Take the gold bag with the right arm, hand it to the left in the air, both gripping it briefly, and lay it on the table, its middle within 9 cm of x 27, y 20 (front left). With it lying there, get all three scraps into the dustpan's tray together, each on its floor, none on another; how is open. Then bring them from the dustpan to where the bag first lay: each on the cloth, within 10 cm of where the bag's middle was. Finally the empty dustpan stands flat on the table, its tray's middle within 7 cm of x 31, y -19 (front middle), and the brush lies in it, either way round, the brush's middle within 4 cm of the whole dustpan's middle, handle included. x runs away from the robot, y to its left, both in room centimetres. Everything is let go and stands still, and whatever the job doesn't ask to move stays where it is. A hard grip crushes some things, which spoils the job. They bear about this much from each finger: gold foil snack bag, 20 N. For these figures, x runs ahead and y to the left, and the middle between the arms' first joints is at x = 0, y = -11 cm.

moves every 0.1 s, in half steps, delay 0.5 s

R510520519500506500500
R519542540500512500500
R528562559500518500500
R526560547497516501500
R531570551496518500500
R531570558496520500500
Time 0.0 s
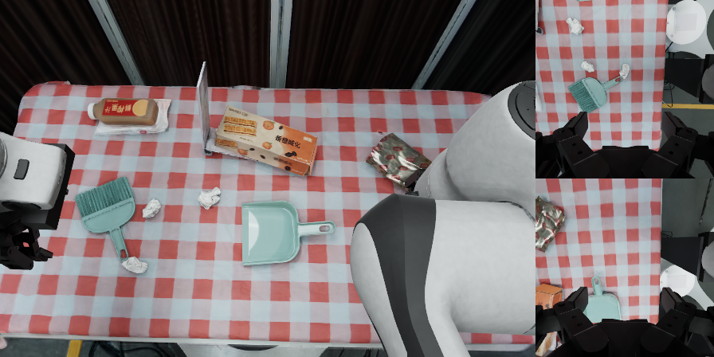C567 R550641286501600499494499400085e543555168 L426639293499600501496501400085e419555173

R535572568496522500500
R528556554496518500500
R531558558496518500500
R533562563497520501500
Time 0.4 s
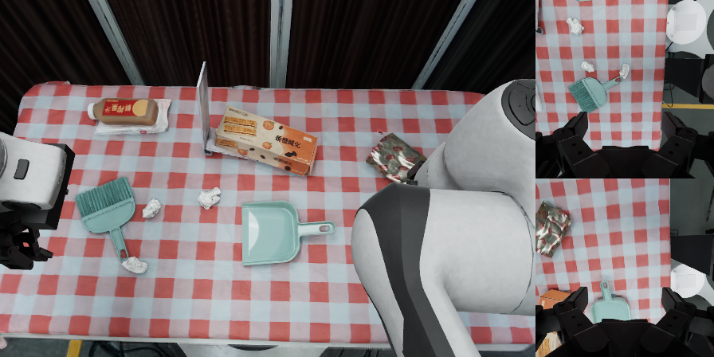C567 R553647292501600501488501401085e543552175 L426639293499600501496501400085e419555173

R537568569497522501500
R530556555497516501500
R531560558496518500500
R531564562498520499500
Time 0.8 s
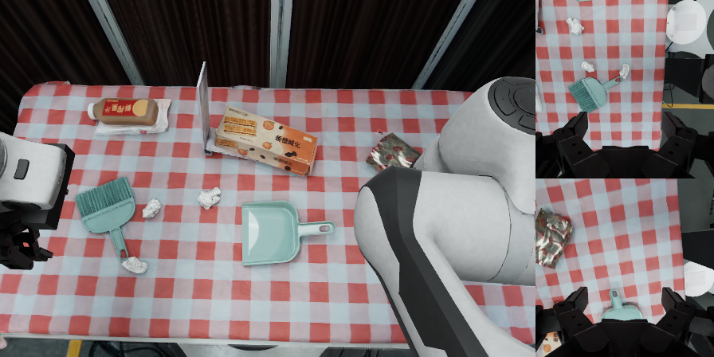C567 R556655299501600501480501402085e544549187 L426639293499600501496501400085e419555173

R535570570498522499500
R530558555498516499500
R531562558497518501500
R534566561497520501500
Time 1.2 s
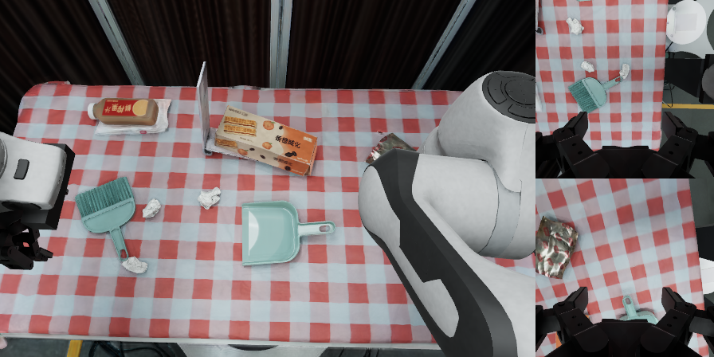C567 R560663306500600500473500404085e545547200 L426639293499600501496501400085e419555173

R537572569498522499500
R530558555498518499500
R528564559498518499500
R531568562498518499500
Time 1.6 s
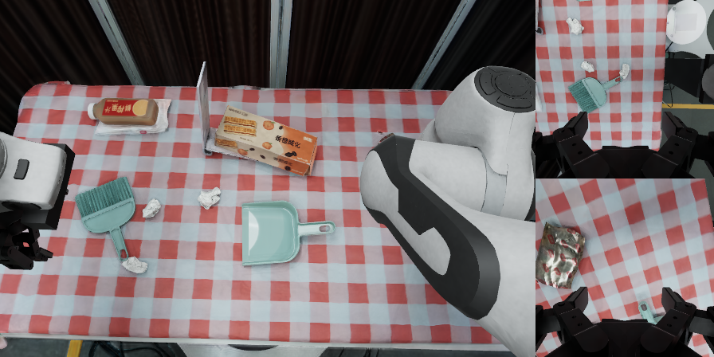C567 R563670313500600501466501406085e547547211 L426639293499600501496501400085e419555173

R535574570500522500500
R530560555500516500500
R531564558499518502500
R531568562499520502500
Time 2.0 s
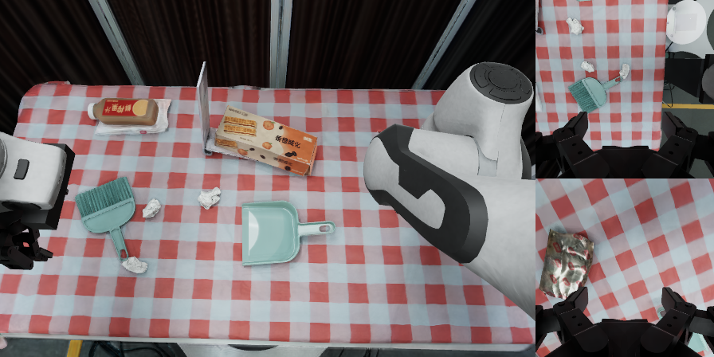C567 R567678321500600500458500409085e549550224 L426639293499600501496501400085e419555173

R532568566499522502500
R526560558499518502500
R523558555499516502500
R520552547501516503500
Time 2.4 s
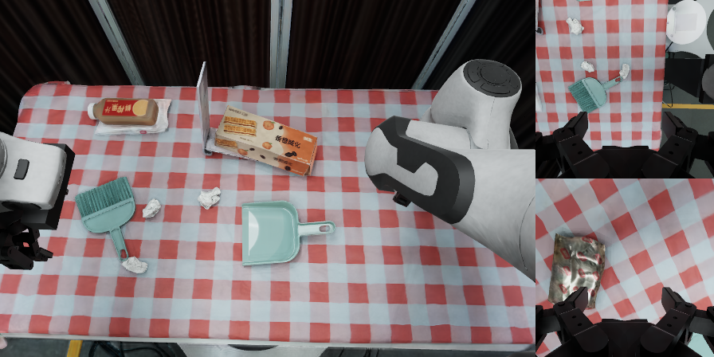C567 R571686328501600500451500413085e552554235 L426639293499600501496501400085e419555173

R517546543501516503500
R516540536501514503500
R515536534501512503500
R512530529501510503500
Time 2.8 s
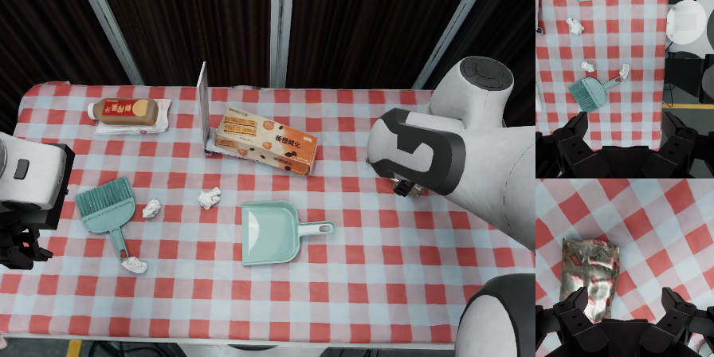C567 R574692335501600499446500416085e554558244 L426639293499600501496501400085e419555173

R511528526501510503500
R510526523501510503500
R511526522501510503500
R509528521501510503500
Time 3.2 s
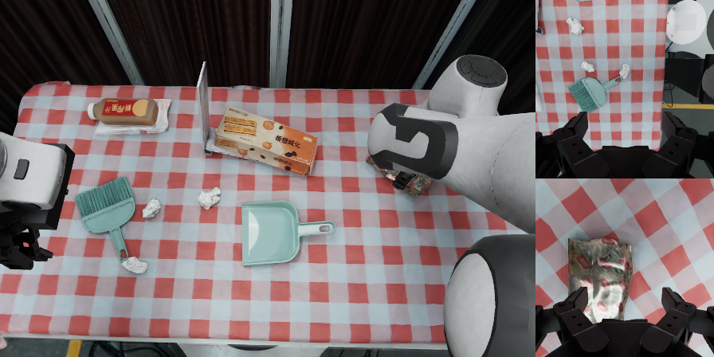C567 R577699340501600499441500419085e555563251 L426639293499600501496501400085e419555173

R508524518501510503500
R505520515501508503500
R504516510502506501500
R505514509502506501500
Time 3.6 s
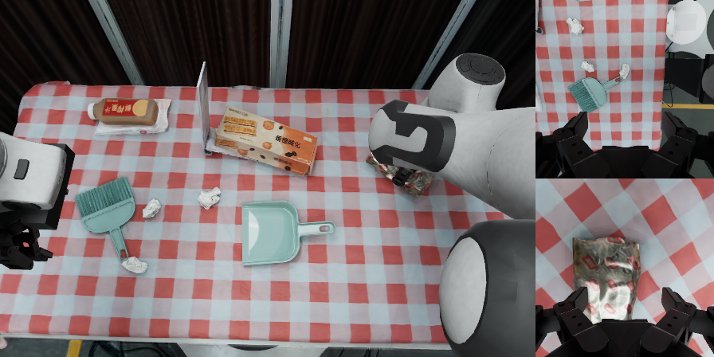C567 R578701343500600499439500420085e556565254 L426639293499600501496501400085e419555173

R503512508502506501500
R504512506
R502512505
R502510505
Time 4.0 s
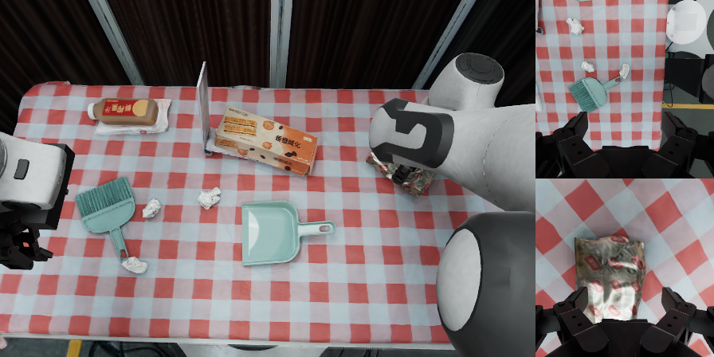C567 R578702344500600499438500422085e556566256 L426639293499600501496501400085e419555173

R500506504
hold
hold
R498496499
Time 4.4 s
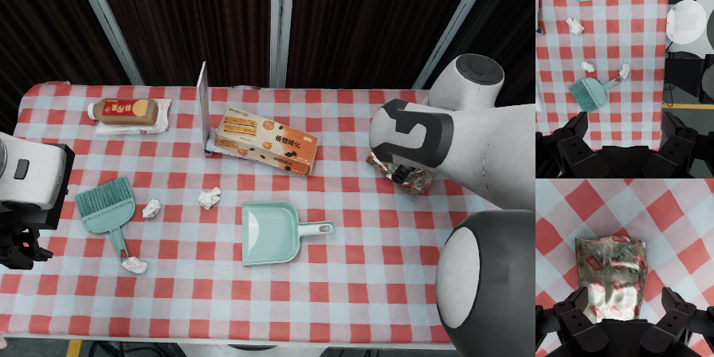C567 R579703345500600500437500423085e556567256 L426639293499600501496501400085e419555173

R498496499
R499496497
R499498497
R499498497
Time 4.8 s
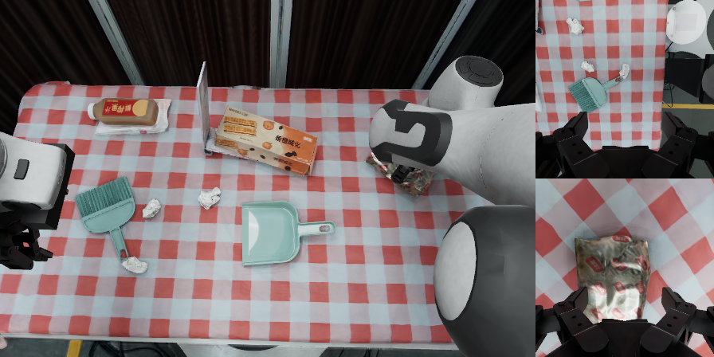C567 R579705345500600500436500423085e557568257 L426639293499600501496501400085e419555173

R499498497
R499498497
R499498497
R499498497
R499498497
R499498497
R499498497
R499498497
R499498497
R499504497
R498510499
R498512499
R500518500
R500524500
R502526501
R501530503
R502532505500502500500
R503530508
R503532510
R504532512
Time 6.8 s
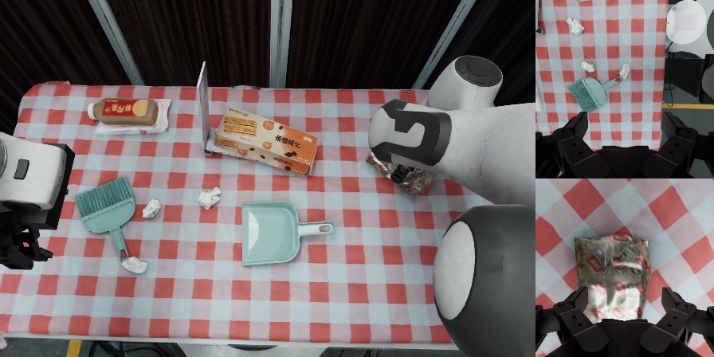C567 R579705345500600500436500423085e557568258 L426639293499600501496501400085e419555173

R506530513
R505530515
R505532515
R506530517
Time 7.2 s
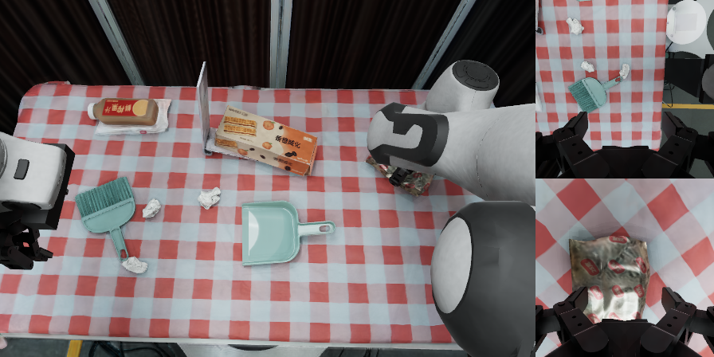C567 R579707345500600499436499423085e557569259 L426639293499600501496501400085e419555173

R507532516
R505534515
R506536513
R504532510
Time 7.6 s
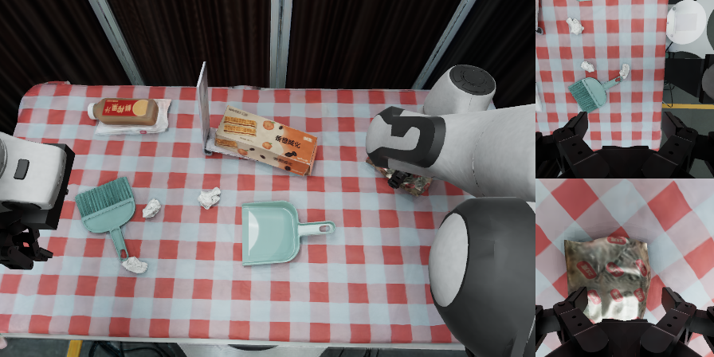C567 R579710345500600499436499424085e557570260 L426639293499600501496501400085e419555173

R503528510
R503524510
R501522507
R501522507
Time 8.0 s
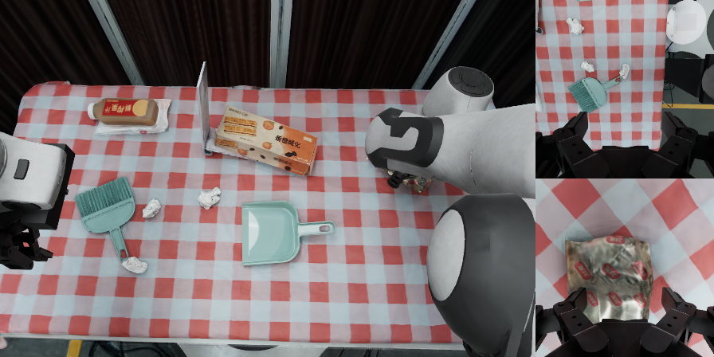C567 R579711345500600500435500424085e557571261 L426639293499600501496501400085e419555173

R501522507
R501520507
R500518504
R499512502
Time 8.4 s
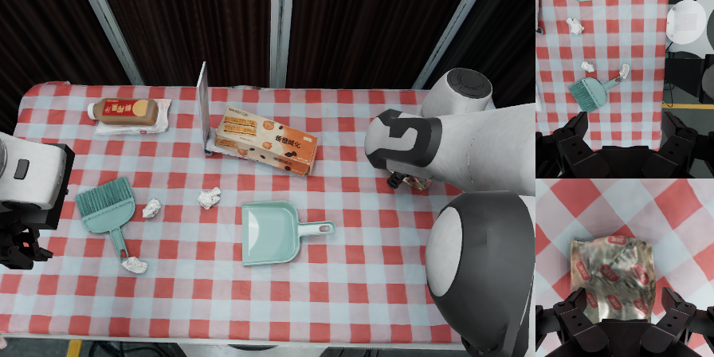C567 R579713346500600500435500424085e557572262 L426639293499600501496501400085e419555173

R498506499
R499496502
R500486506
R500484506
R500484504
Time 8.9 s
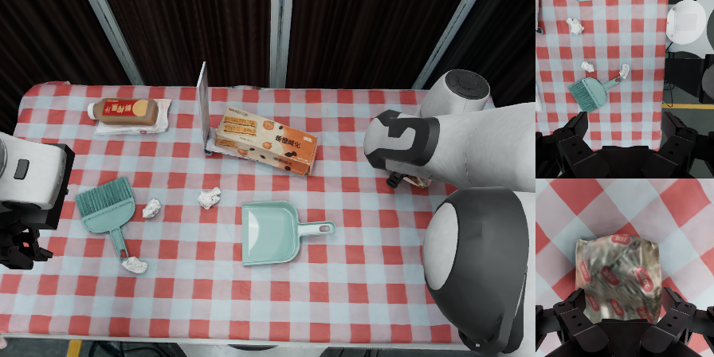C567 R580715347500600500435500424085e558574263 L426639293499600501496501400085e419555173

R498488499
R498490495
R499492493
R499494493
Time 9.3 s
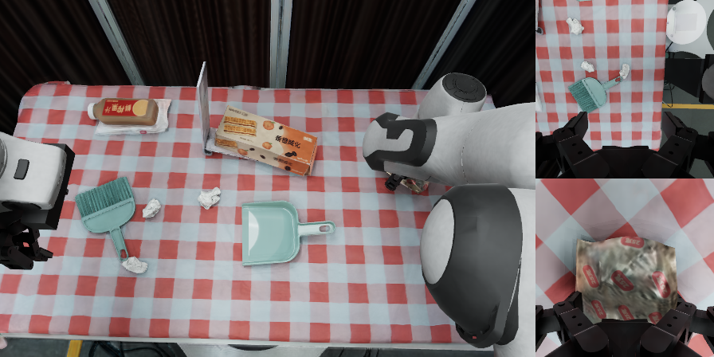C567 R580717347500600499435499424085e558575264 L426639293499600501496501400085e419555173

R499494491
R497498490
R498498488
R499500491
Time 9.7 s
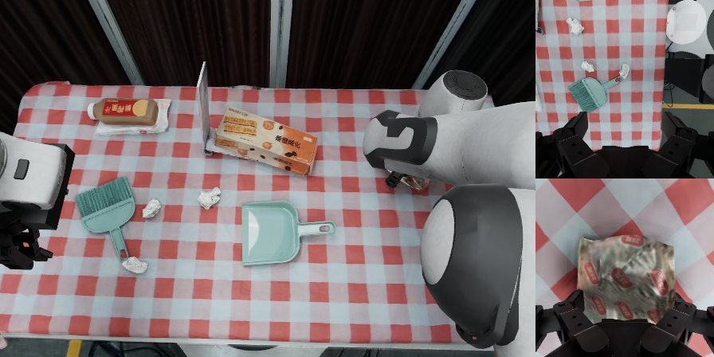C567 R580716348500600500435500424085e558575264 L426639293499600501496501400085e419555173

R500500494
hold
hold
hold
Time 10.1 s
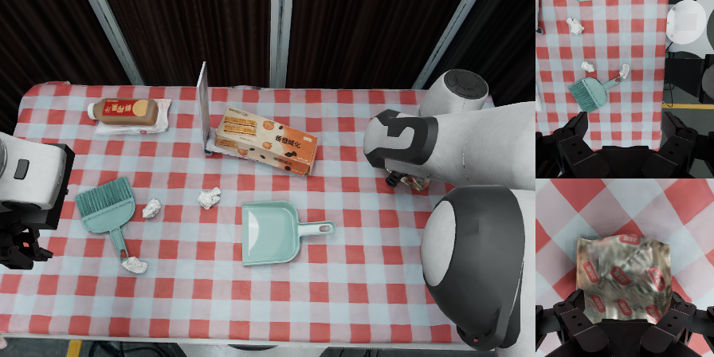C567 R580715348500600500435500424085e558575264 L426639293499600501496501400085e419555173

hold
R505498509500500500493
R510496513500500500493
R514492519500500500485
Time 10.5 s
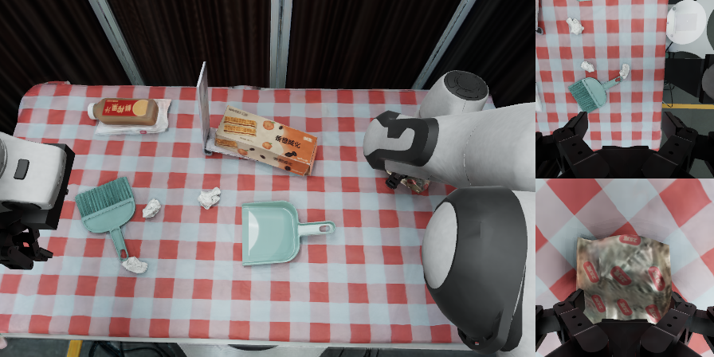C567 R579715347500600500435500424085e558574263 L426639293499600501496501400085e419555173

R517492522499500502491
R518492524499500502483
R516494524497498501491
R514496525497498501484
R512496524498496499492
R519484533498496499493
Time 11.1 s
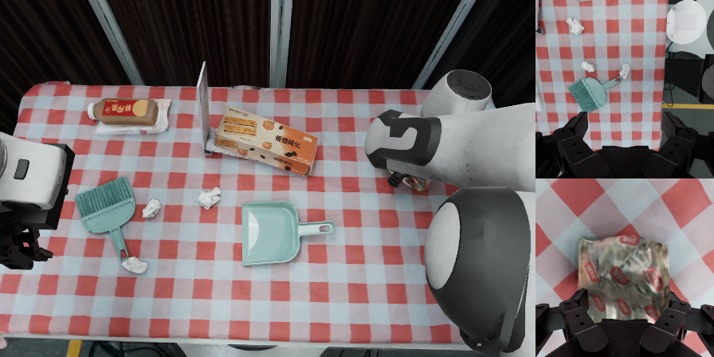C567 R580715347500600500435500424077e558574263 L426639293499600501496501400085e419555173

R528472539
R525476536
R521486528
R514498519
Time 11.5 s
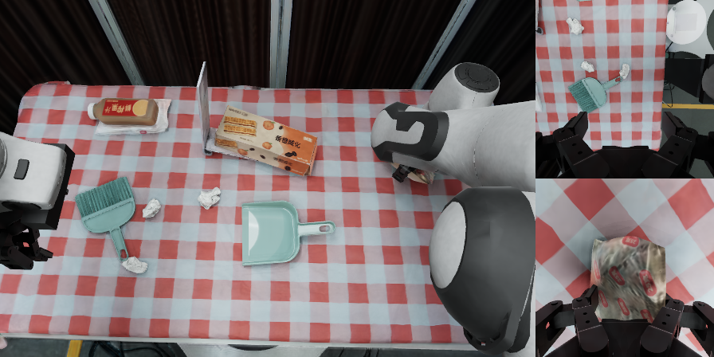C567 R583712349500600500434500425055e559574263 L426639293499600501496501400085e419555173

R509506510
R500500500500500500500
hold
hold
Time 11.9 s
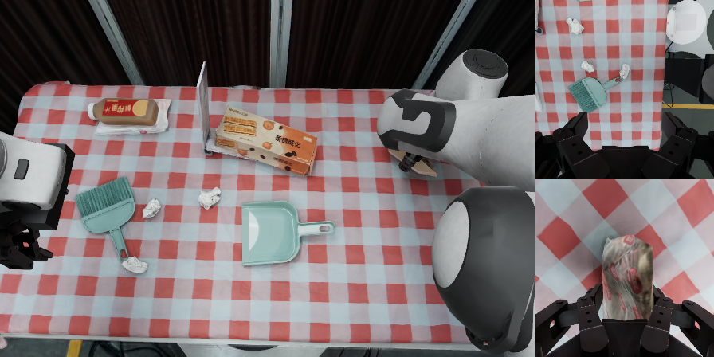C567 R584709352499600500434500425052e559574263 L426639293499600501496501400085e419555173

hold
R503504503
R505506509498496499500
R509508510
R507508509
R509508510
R509508510
R509508510
R509508510499498497494
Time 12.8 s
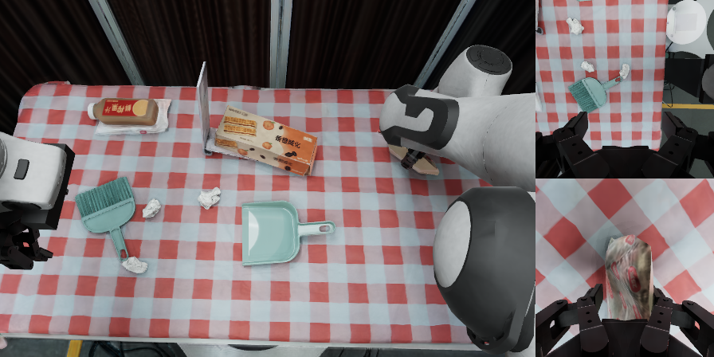C567 R585707353499600500434500425052e560574263 L426639293499600501496501400085e419555173

R509508510499498497494
R507508509499498497495
R505510509
R504508506
R500506504
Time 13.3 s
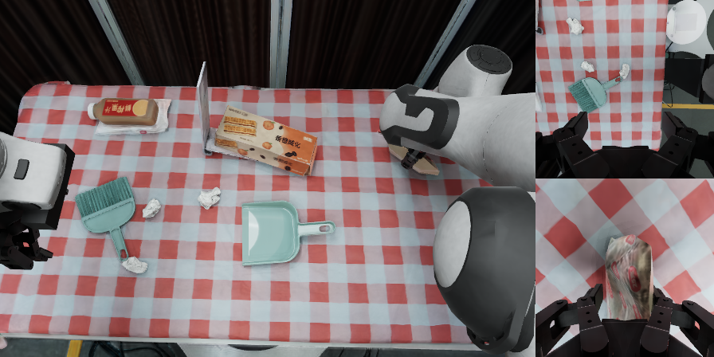C567 R585707353499600500435499424051e560574263 L426639293499600501496501400085e419555173

hold
hold
R499496497
R499496497
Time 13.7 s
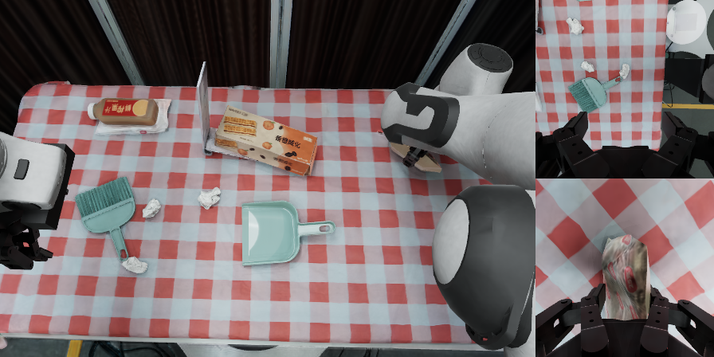C567 R586708354499600500435499424046e560575263 L426639293499600501496501400085e419555173

R501496496
R501496496
R501496496
R501496496
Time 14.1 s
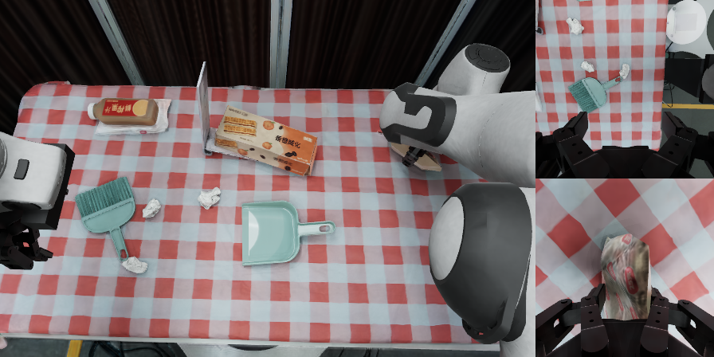C567 R586709355500600500435499424046e560576264 L426639293499600501496501400085e419555173

R501496496
R501496496
R500496496
R499496497
R499496497
R499496497
R499496497
R499498497
R498500495
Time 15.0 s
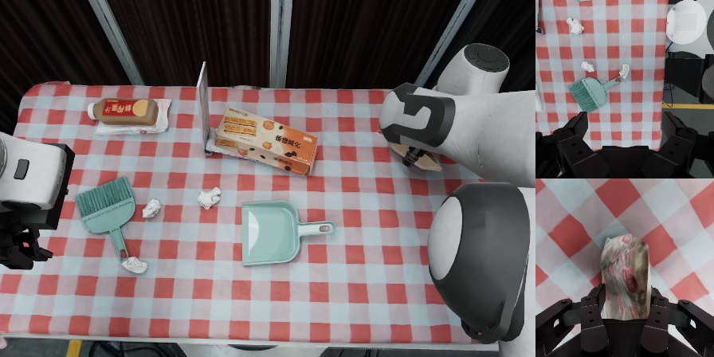C567 R586709355500600500436500423046e560576264 L426639293499600501496501400085e419555173

R498500495
R498500495
hold
hold
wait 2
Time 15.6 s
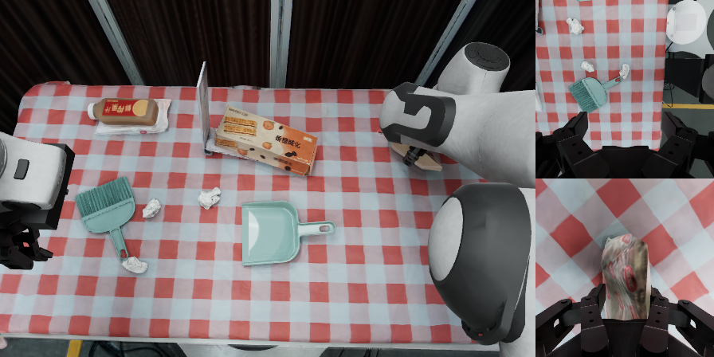C567 R586708355500600500435500424046e559576264 L426639293499600501496501400085e419555173

hold
hold
R499502502502500501494
R499502502502500501494
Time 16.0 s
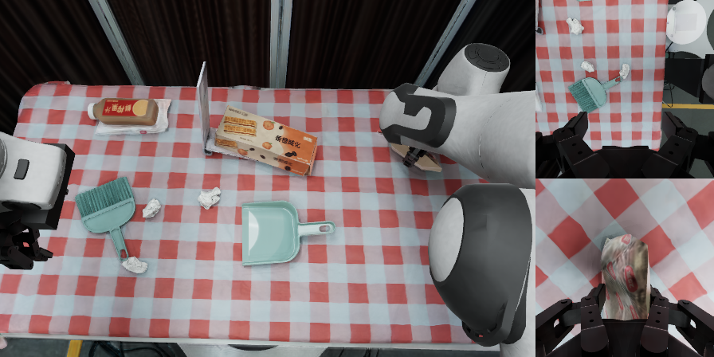C567 R586708354500600499435500424046e559575264 L426639293499600501496501400085e419555173

R499502502502500501495
hold
hold
hold
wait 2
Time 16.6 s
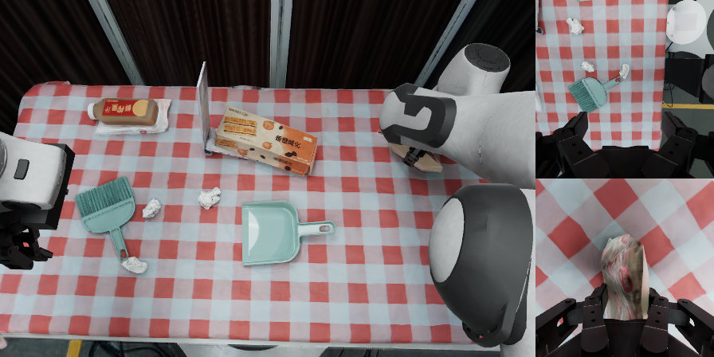C567 R586708354500600499435500424040e559575264 L426639293499600501496501400085e419555173

hold
hold
hold
hold
R502500501499500502494
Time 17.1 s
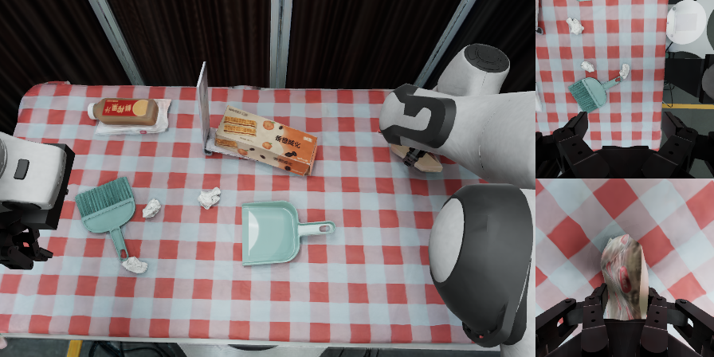C567 R586708354500600500435500424040e559575264 L426639293499600501496501400085e419555173

R500500500499500502494
R500500500500500500495
hold
hold
